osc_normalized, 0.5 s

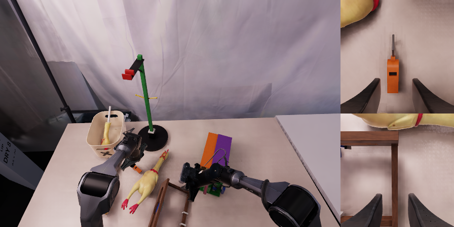R 271 -10 92, 17 54 -83, 95 -30 0, 28. L 402 231 76, 10 11 -99, 79 -62 1, 37. Camera -63 51 894, 70 -1 -71, -3 -100 -2

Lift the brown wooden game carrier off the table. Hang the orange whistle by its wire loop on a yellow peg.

[0.027, 0.107, -0.186, -0.021, 0.007, 0.010, 0.44, -0.014, 0.049, -0.214, 0.015, 0.000, -0.016, 0.27]
